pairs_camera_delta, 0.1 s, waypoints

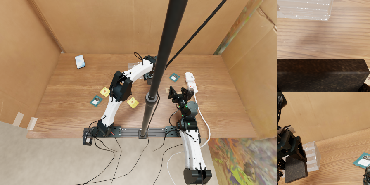R 251 -26 812, -16 -85 50, 92 5 38, 86. L 98 -114 946, 9 23 97, 98 -17 -5, 68. Camera 899, 1 -48 -88

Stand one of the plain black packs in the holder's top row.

R: position x=+0 y=+0 z=+0 | L: position x=-32 y=-81 z=-19 rotation rx=+27.2 ry=-8.2 rz=+5.4 grip=-10
